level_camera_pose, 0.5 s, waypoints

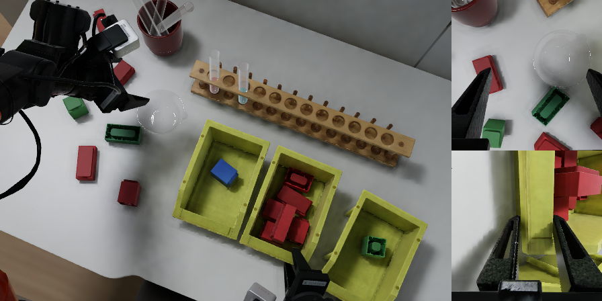R 111 894 66, -14 59 79, 25 -75 61, 27. L -161 807 357, 48 82 31, 57 -2 -82, 85. Camera 937, 0 96 28, 100 0 0
R528723266486559579525425561027 L460702339548582531557498418085

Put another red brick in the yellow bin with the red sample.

R528723266486559579525424561014 L433716378566569530538505408086
